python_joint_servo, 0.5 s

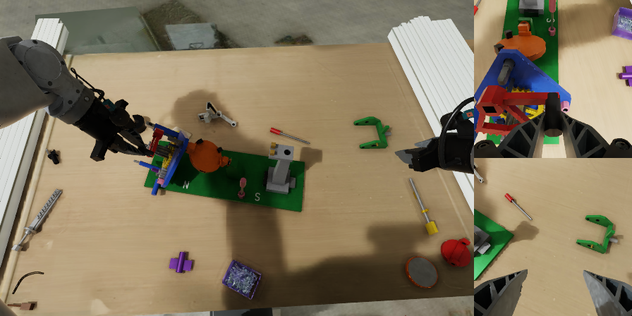R joints -84 53 55 -122 113 12 20, 371 -360 235, 54 19 -82, 34 -94 0, 50. L joints -45 -64 87 -81 -85 -26 -65, 422 217 189, -13 -49 -86, -98 20 3, 14. Camera 101 15 757, 46 -2 -89, -5 -100 0
right.servo_j([-1.469, 0.918, 0.961, -2.121, 1.979, 0.214, 0.340])
right.gripper.move(0.050)
left.servo_j([-0.785, -1.113, 1.515, -1.406, -1.485, -0.462, -1.140])
left.gripper.move(0.014)

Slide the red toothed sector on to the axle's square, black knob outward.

left.servo_j([-0.780, -1.130, 1.508, -1.420, -1.487, -0.445, -1.127])
left.gripper.move(0.000)
